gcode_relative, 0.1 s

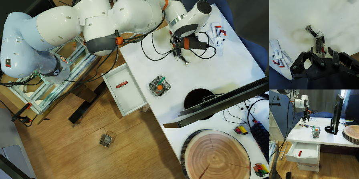R 449 598 79, 0 0 -100, -81 -58 0, 67. Camera 526 42 1038, -13 16 -98, 78 63 0

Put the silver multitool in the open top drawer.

G91 G1 X0.0 Y0.0 Z0.0 A0.0 B0.0 C0.0 S67.0
